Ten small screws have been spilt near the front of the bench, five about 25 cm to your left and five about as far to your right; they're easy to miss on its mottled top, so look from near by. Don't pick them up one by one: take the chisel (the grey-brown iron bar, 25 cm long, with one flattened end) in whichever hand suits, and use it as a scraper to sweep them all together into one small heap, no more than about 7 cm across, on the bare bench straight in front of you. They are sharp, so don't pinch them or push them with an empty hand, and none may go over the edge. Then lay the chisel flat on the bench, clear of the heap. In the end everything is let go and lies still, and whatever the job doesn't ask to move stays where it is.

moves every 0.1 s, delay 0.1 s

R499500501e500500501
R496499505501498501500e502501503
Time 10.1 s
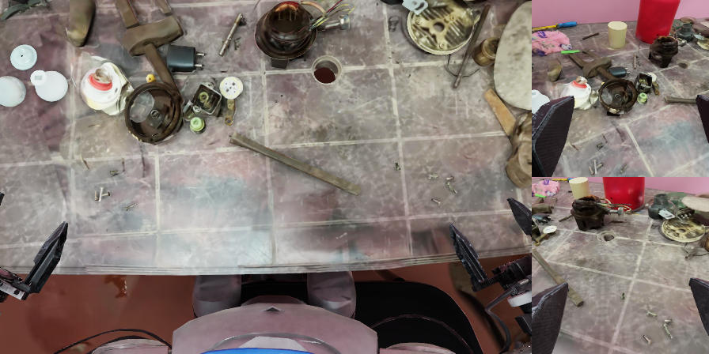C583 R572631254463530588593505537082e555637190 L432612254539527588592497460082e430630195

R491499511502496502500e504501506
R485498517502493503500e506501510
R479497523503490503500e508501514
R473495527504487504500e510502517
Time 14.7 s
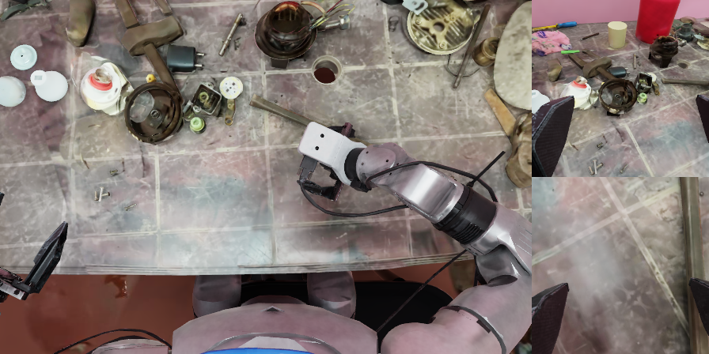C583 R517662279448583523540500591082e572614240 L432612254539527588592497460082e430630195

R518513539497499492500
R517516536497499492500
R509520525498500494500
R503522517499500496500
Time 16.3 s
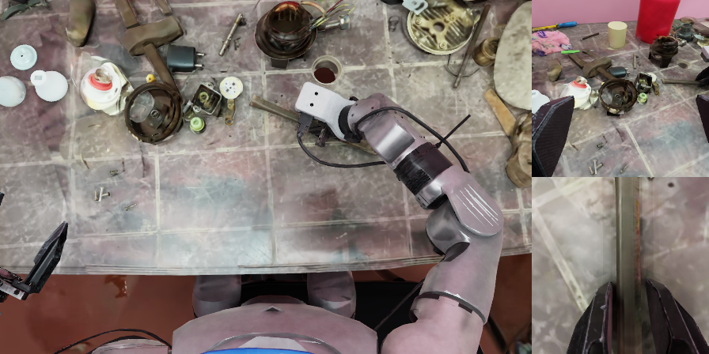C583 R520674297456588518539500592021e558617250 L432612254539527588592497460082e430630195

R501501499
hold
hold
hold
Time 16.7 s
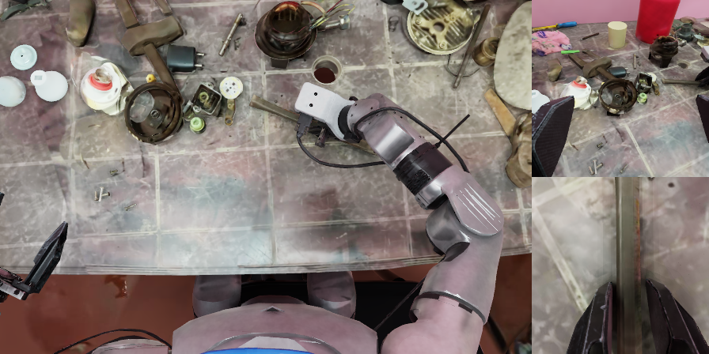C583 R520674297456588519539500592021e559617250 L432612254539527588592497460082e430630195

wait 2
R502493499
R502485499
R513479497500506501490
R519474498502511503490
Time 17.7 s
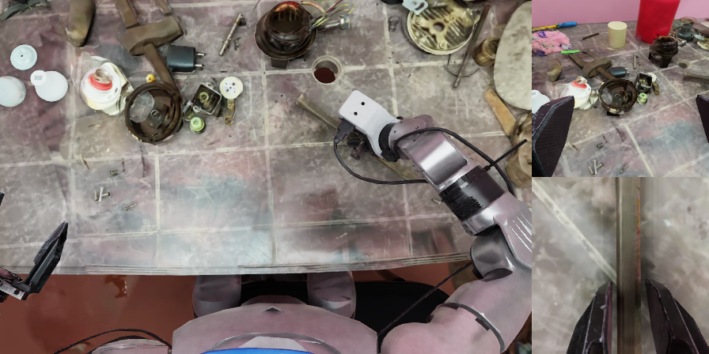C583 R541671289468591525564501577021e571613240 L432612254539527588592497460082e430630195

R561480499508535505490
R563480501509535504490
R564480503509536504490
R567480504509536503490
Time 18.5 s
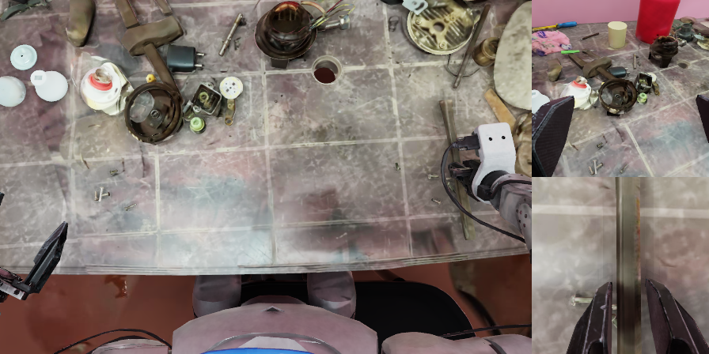C583 R587671276497591542600500507021e582606220 L432612254539527588592497460082e430630195

R518498511506504500490
R511495510505501499490
R507491509505500498490
R504491510505500499490
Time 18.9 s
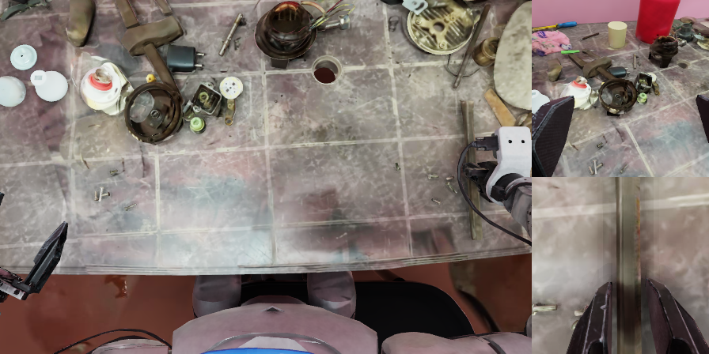C583 R592673276499590544600501500021e582608220 L432612254539527588592497460082e430630195

R503491510505500499490
R504491509504501499490
R503492508504500499490
R503493507503500499490
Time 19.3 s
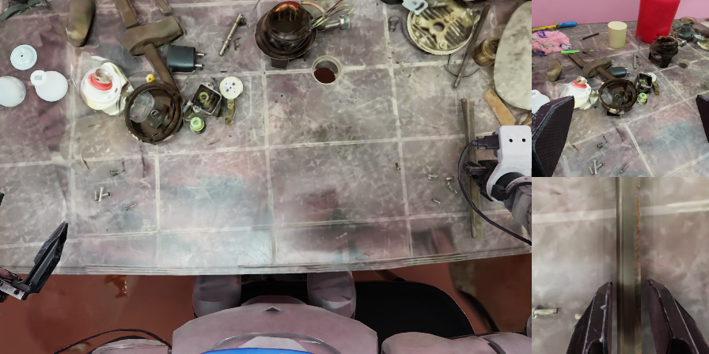C583 R592672277499589545600501501021e582608220 L432612254539527588592497460082e430630195

R502495505
R502497502
hold
hold
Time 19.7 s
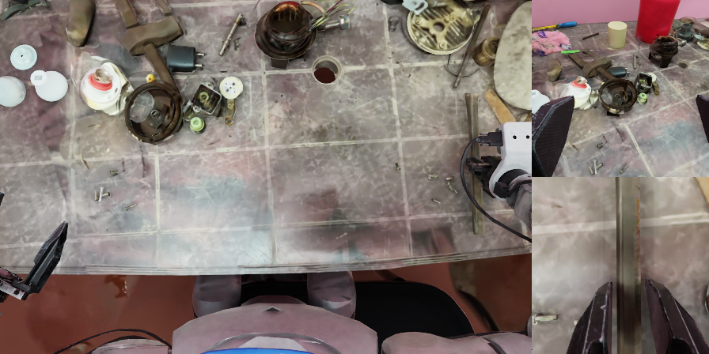C583 R593671279500588547600500501021e582608220 L432612254539527588592497460082e430630195

hold
hold
R500505499
R500509499
R494512500
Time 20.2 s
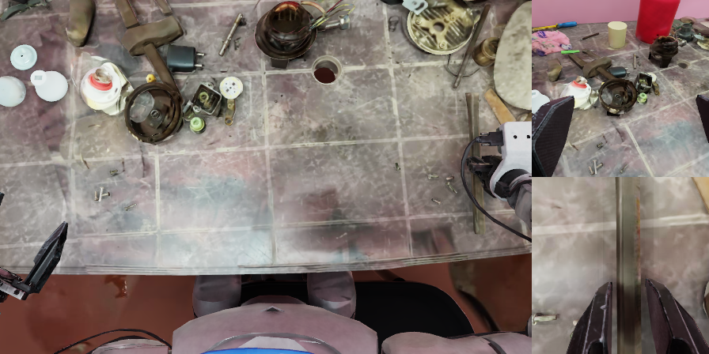C583 R593671279500588548600500501021e582608220 L432612254539527588592497460082e430630195

R488514499
R477510501
R469506502
R458505502
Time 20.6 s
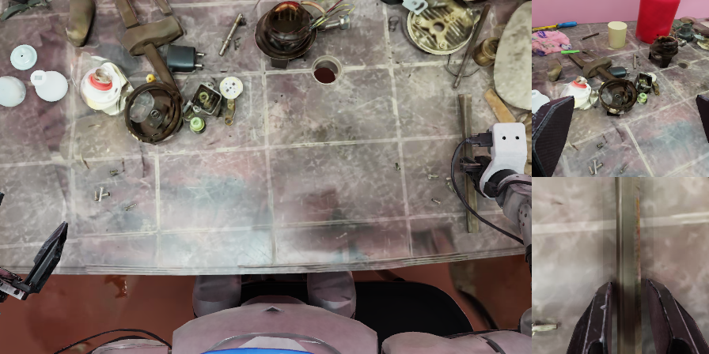C583 R591674279501588548600498501021e581610220 L432612254539527588592497460082e430630195

R452504502499500503490
R451503503
R450502503
R447502502499499503490
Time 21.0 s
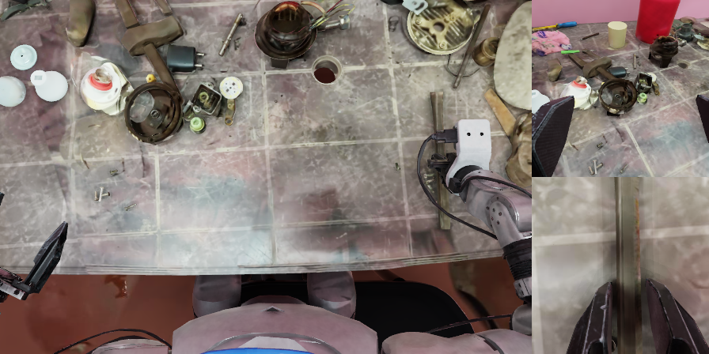C583 R577674281503588548600497500021e580613221 L432612254539527588592497460082e430630195

R447502499499499503490
R447502497499499503490
R447502496499499502490
R446502495498498502490
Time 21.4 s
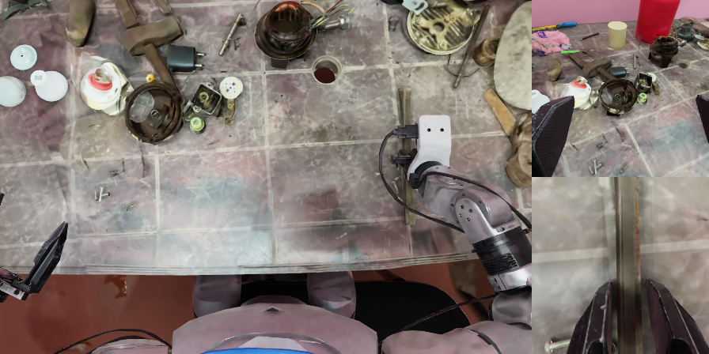C583 R562674283503587549600498499021e577619223 L432612254539527588592497460082e430630195

R446502494498498502490
R447502493498497502490
R446502493499497502490
R445502493498497502490
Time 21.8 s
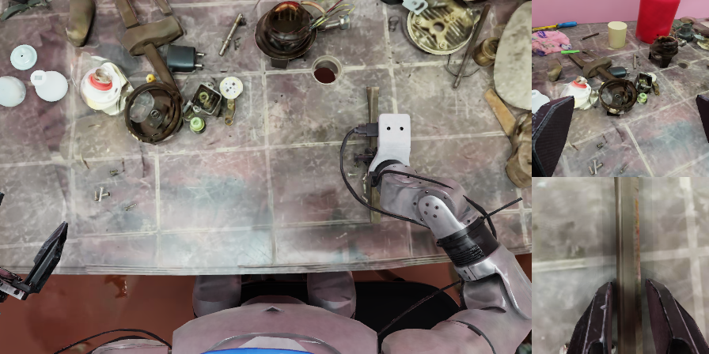C583 R547674283503587549600497498021e572626227 L432612254539527588592497460082e430630195

R445502493498497502490
R445502492498496502490
R447501492498497501490
R449501492498497501490
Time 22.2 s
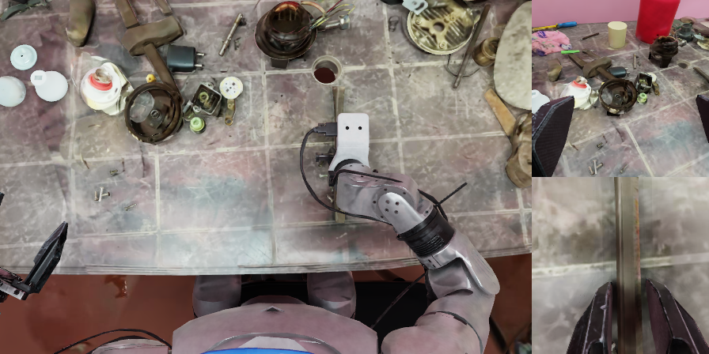C583 R531674284503587549600498498021e563632232 L432612254539527588592497460082e430630195

R449501492499496501490e465516508
R455501492499496501490e467513505
R457501493500495501490
R463500493499495500490
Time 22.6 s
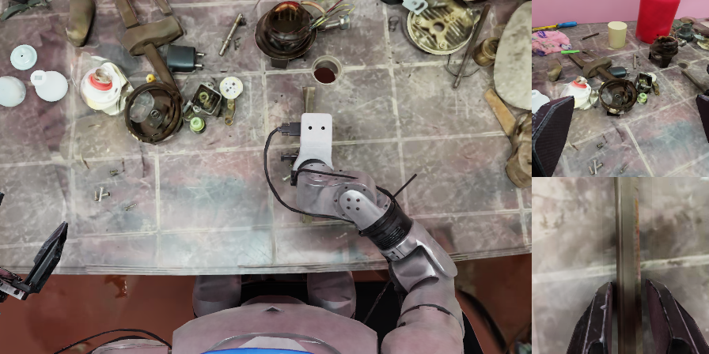C583 R518674283502588548600499497021e553636235 L432612254539527588592497460082e430630195

R465500492499495500490
R467500491499495501490
R469500491500495501490
R471499492500495501490
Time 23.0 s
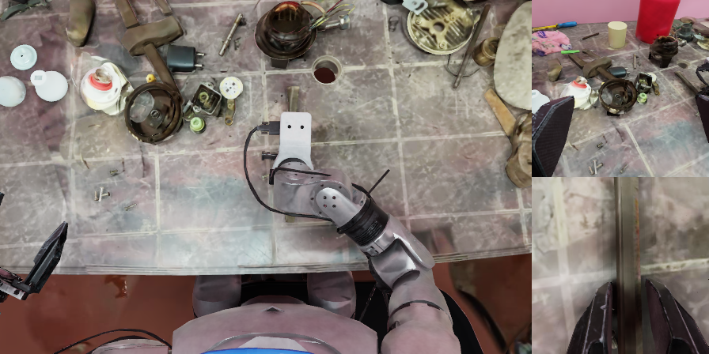C583 R510674284504588548600498496021e546637237 L432612254539527588592497460082e430630195

R472499491499494501490
R478499491499494501490
R482499492500494502490
R484499492500494502490
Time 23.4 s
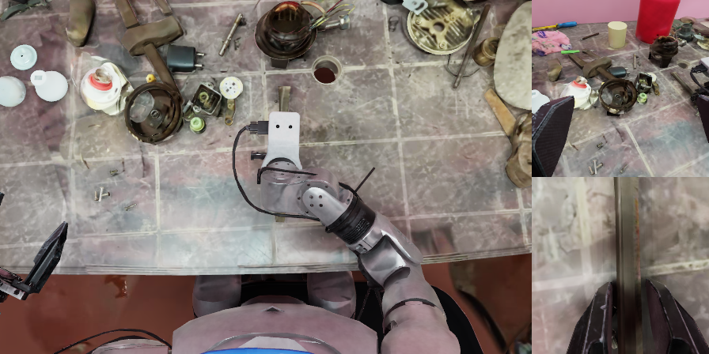C583 R507674284504588548600497495021e543638238 L432612254539527588592497460082e430630195

R484499492500494502490
R485499491500494502490
R485499491500494502490
R487499493499495502490
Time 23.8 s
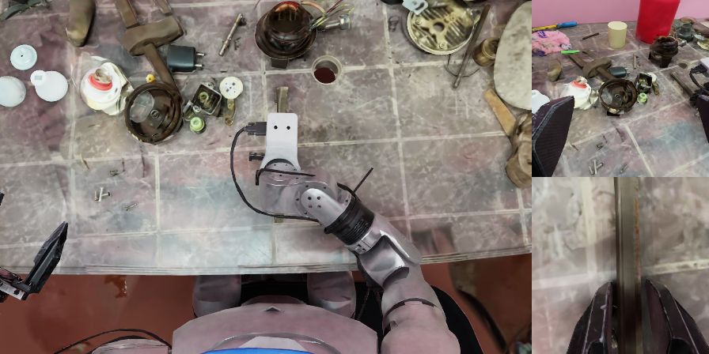C583 R505674283503588548600498497021e542638238 L432612254539527588592497460082e430630195

R492499496
R496499498
R498499499
hold
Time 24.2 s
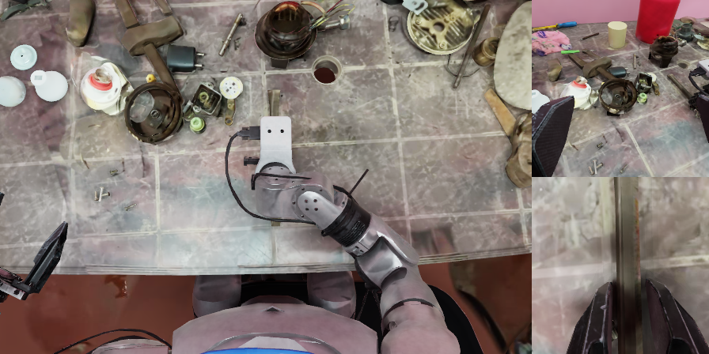C583 R503674282501588548600499500021e541638238 L432612254539527588592497460082e430630195

hold
hold
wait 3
R507496501501498500490
R514492502501495500490
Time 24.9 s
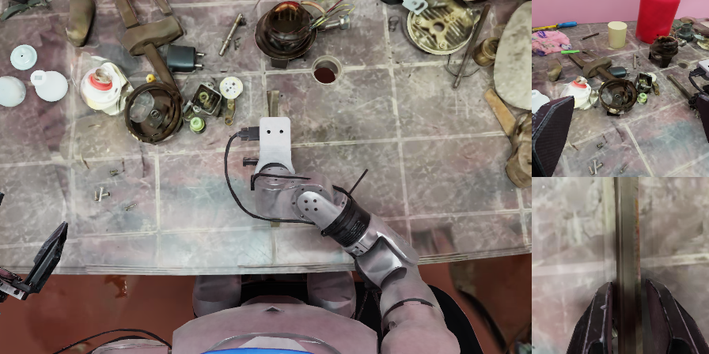C583 R503674282500588547600499501021e542638238 L432612254539527588592497460082e430630195

R522488504501486500490
R525488505500478501490
R524488506500466501490 Le502495490
R520488506499459502490 Le502494487
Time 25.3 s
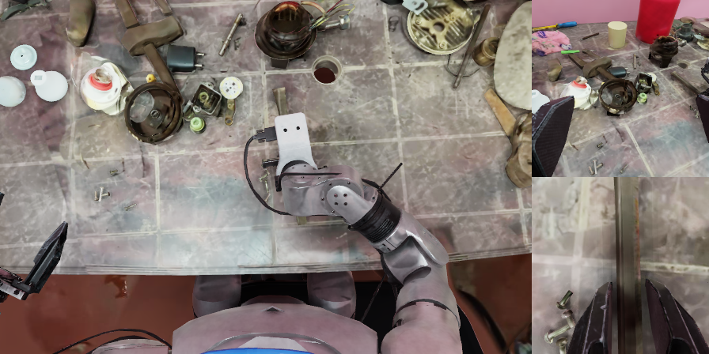C583 R511672283492588547598498520021e552633240 L431612254539528588592497460082e430630194

R518490506499456501490 L502498500
R519492506500456500490 L501497501
R513496506501457499490
R507499507501457499490
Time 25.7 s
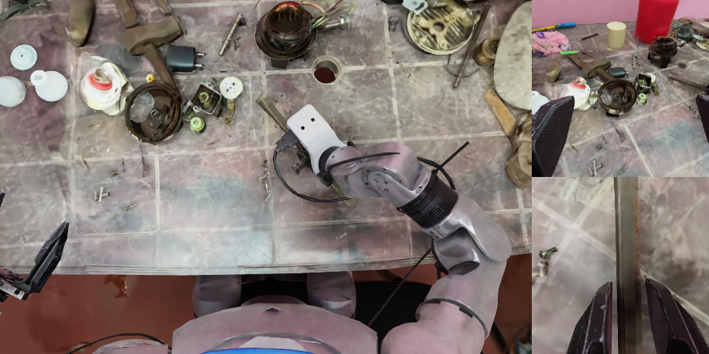C583 R517669284468588534573501568021e563621244 L432612254540527588591497459082e430629192

R494502508501457501490 Le502495490
R492504509502457500490 Le502495490
R492506509503458500490 L506504504498503501466
R491505508503459500490 L510509509497506503466
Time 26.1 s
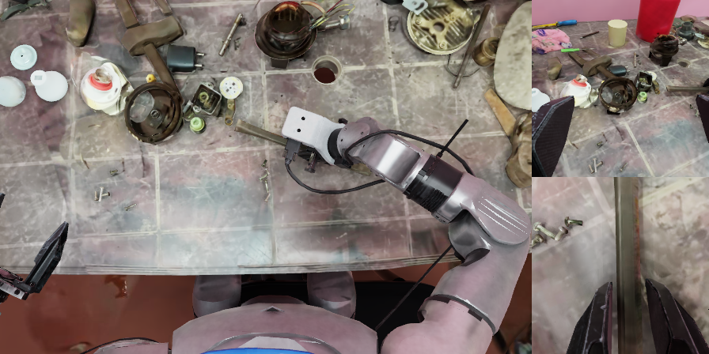C583 R513670285454588511528503596021e563613249 L432612254539528587592497460076e430627190

R496507508503469500490 L515516514494509506478
R501508508504479499490 L517519517492510508495
R505508508503491499490 L520523521490512509500
R504506508503497500490 L522526522489514510500
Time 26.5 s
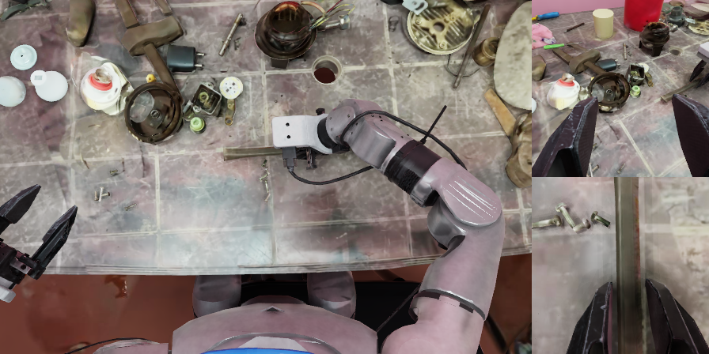C583 R510674284452588494492503600021e557614253 L437616258547536581587499450049e428626193

R504502509 L524529524489515510500
R505500508502502501490 L524530524488515510500
R506500507502502500522 L524530524488514510500
R506500506502502499522 L524531524488514510500
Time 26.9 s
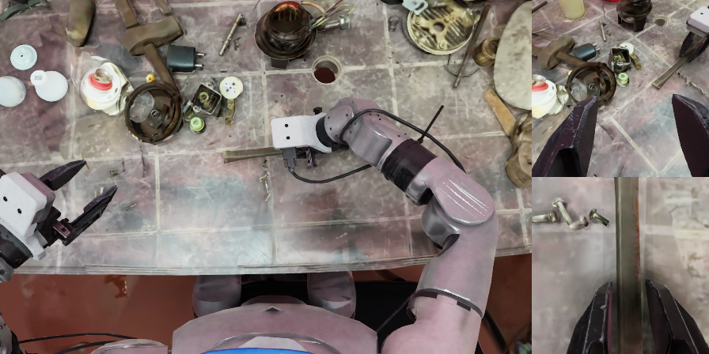C583 R509674285452587493488501599022e555615253 L446625266556551565575502434049e424622200

R506500506501503499519 L525532523489514509500
R507500506501503499500 L527532522489514509500
R513491506501504501500 L531532519490514509500
R519481504501504503500 L534533516490514508500
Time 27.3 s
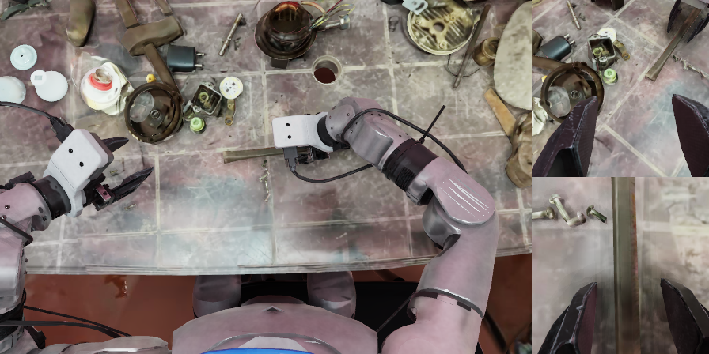C583 R510674286452588494490501599042e557614252 L456634275559565548562503421049e420617213

R528471498500506507540 L539535512491514506500
R530466491499507512540 L542535510492514506500
R536467483500510518527 L545535508494514506500
R536469478502512522507 L546535508495514507500
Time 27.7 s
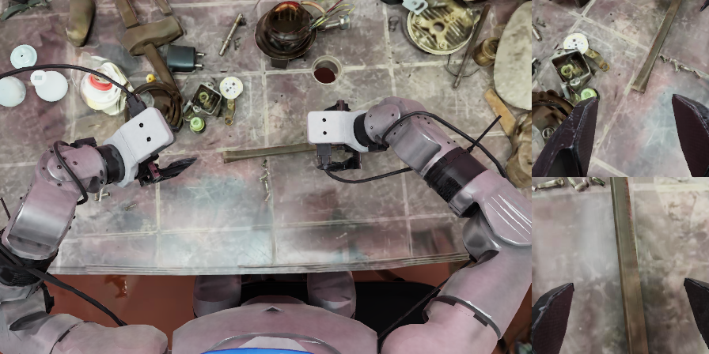C583 R523666284446584500499499600078e567610246 L471643280562572532546500411049e423616227

R538470476504514525500 L547534508497514506500
R536468478505514526500 L547532509498514506500
R539467480506515526500 L547530510499514506500
R542466482507516526500 L547527511500514506500
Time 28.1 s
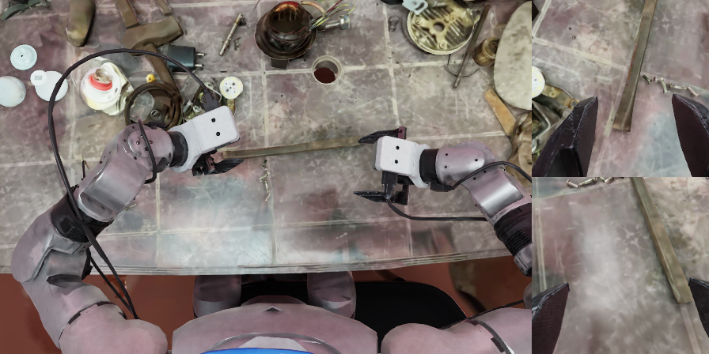C583 R539660273428569512516500599082e579605229 L488654281562576517528498404049e433622240

R540470486507515522500 L541524510500512505500
R536473490507513518500 L537521510501511505500
R522482497505508511500 L531516510501509504500
R513490501503505505500 L529513510502509503500
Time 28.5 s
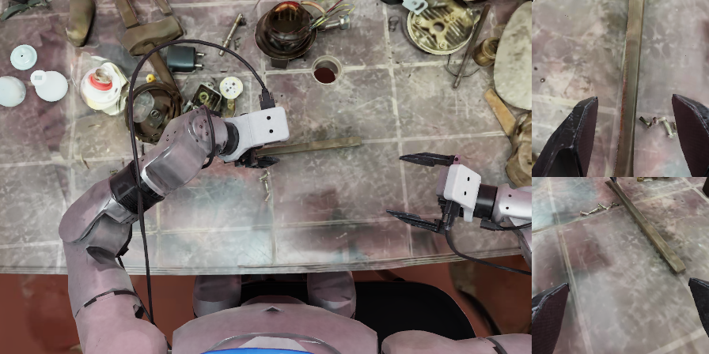C583 R550653266417550525530502595082e582603220 L502662283560580507515497401049e444624249

R506495503 L517506508502505501500
R504499501 L508500507503502500500
R504500500 L503495505503501499500
R504500500 L504494504503501499500
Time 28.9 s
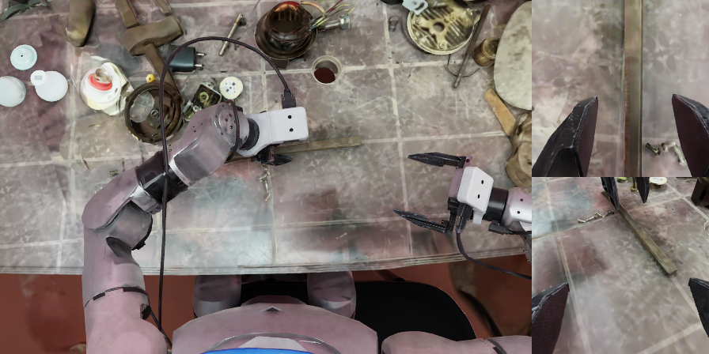C583 R552650266416545529533500595082e582603219 L508666284558582502509497400049e451625252

R504500500 L504494504503501499500
R503500500 L504493504503501499500
L503494504
L503496502
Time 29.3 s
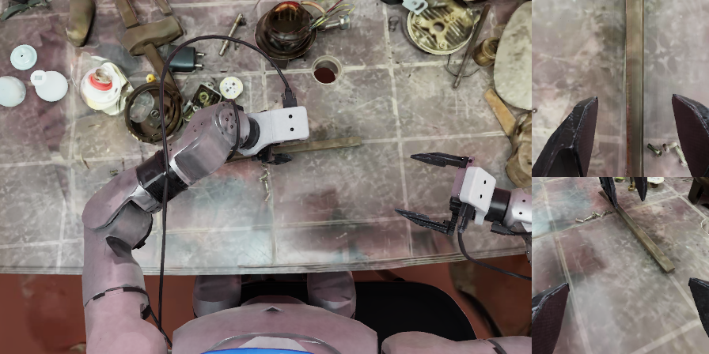C583 R553650266416545530534500594082e582603219 L508666285558581503508498400049e451624252

L502497501
L501498501
hold
hold
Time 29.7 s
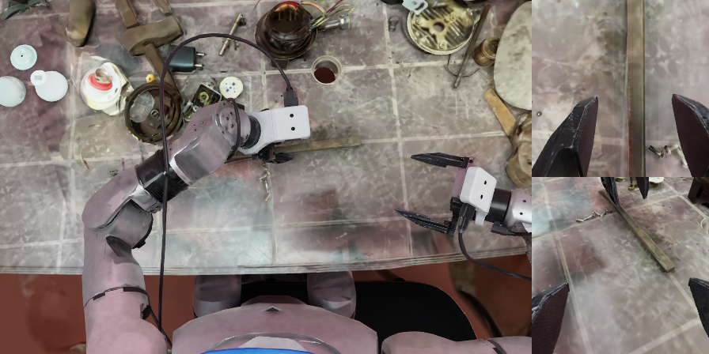C583 R553650266416545530534500594082e582602219 L509665285559581503507499400049e451624252

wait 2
L504507499500499500500
L508515498
L509522498499498500500
L508527498499497501500
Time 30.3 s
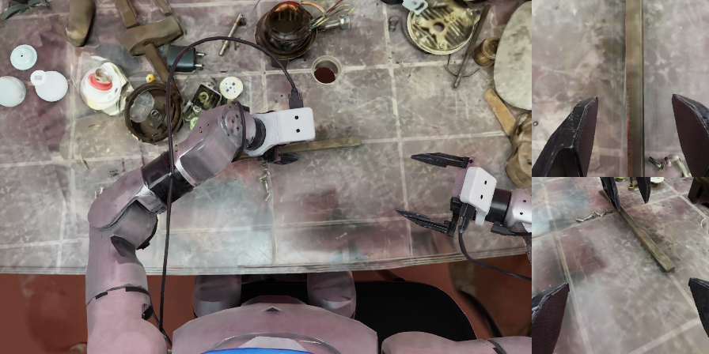C583 R553650266416545530534500594082e582602219 L512667285559580504507500400049e453626252

L507523498
L505519499
L503514499
L502512499
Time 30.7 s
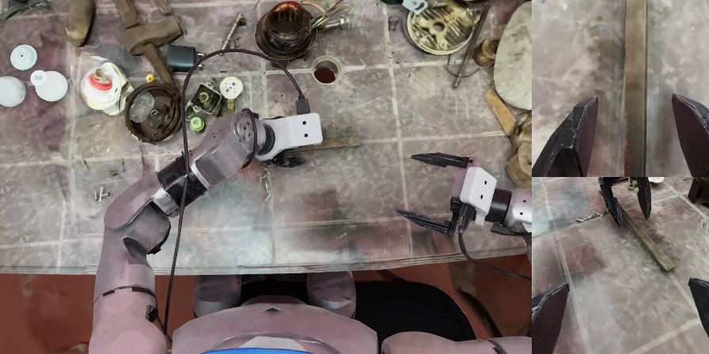C583 R553650266416545530534500594082e582602219 L515673285559580506510500400049e456629251

L500509498
L499507497
L499505497
L499505497
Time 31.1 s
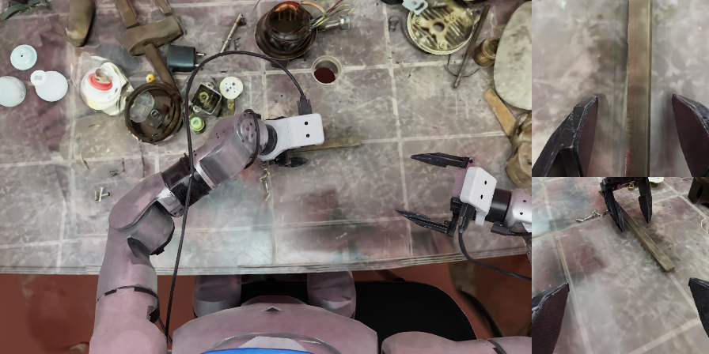C583 R553650266416545530534500594082e582602219 L515674285559580506510500401049e457629251

L499505497499500501460
L499504497499500501460
L499503497499500500465
L499502498499500500481
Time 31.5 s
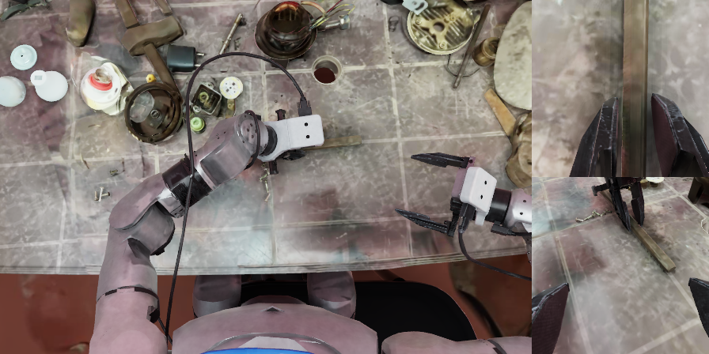C583 R553650266416545530534500594082e582602219 L515675285559581506510500400020e457629251

L499502498499500500481
L499502498499500500481
L499501499
hold
hold
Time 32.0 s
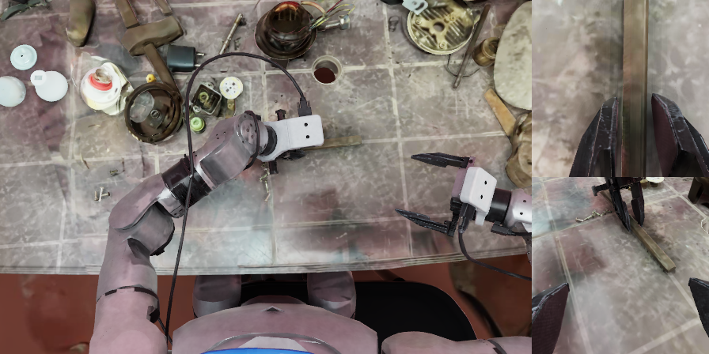C583 R553650266416545530534500594082e582602219 L515675285559581506510500400020e457629251

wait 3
L498493499
L498486499
L489477496500500501490
L484469495501502500490
L468468492503504499490
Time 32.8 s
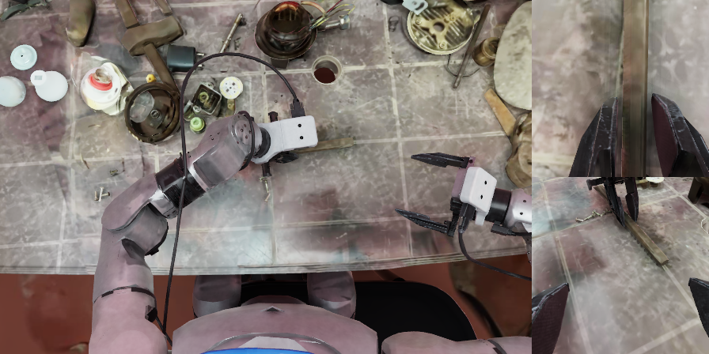C583 R553650266416545530534500594082e582602219 L510674283555583504512497401020e453628250

L459472486503505497490
L446479483504501497490
L444482480504499496490
L443482480505497495490
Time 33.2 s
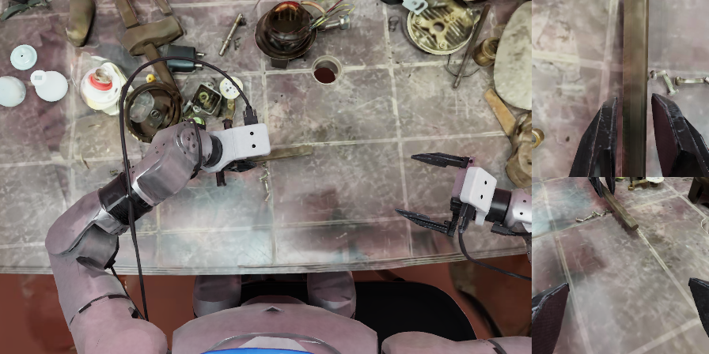C583 R553650266416545530534500594082e582602219 L489670277552585503514495401020e437625242

L440482483506496495490
L441482486507495495490
L440483489508495495490
L446483494508489496490
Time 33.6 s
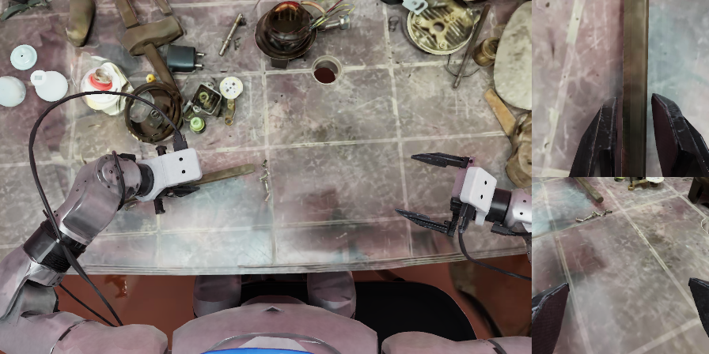C583 R553650266416545530534500594082e582602219 L464670267552585506523493403020e423617225

L448484498509483497490
L457483503509474497490
L460483506509468498490
L463483510509464499490
